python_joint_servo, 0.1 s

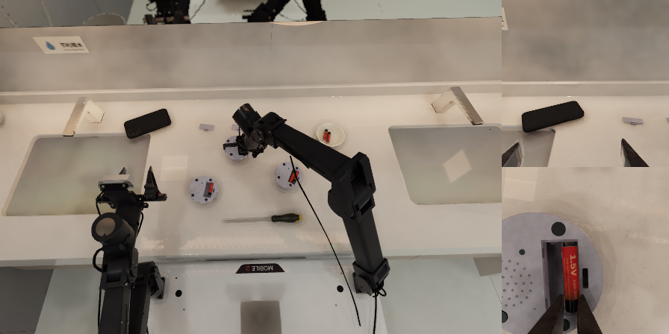R joints 41 125 110 -50 4 30, 408 30 51, 34 22 -91, 19 -97 -17, 9. L joints 7 15 15 1 7 -2, 258 311 191, 100 -1 -2, -1 -100 4, 64. Camera -80 21 826, 48 -1 -88, -2 -100 -1
right.servo_j([0.709, 2.175, 1.914, -0.867, 0.078, 0.527])
right.gripper.move(0.009)
left.servo_j([0.116, 0.266, 0.259, 0.017, 0.122, -0.043])
left.gripper.move(0.064)

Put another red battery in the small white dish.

right.servo_j([0.709, 2.175, 1.914, -0.867, 0.077, 0.526])
right.gripper.move(0.005)
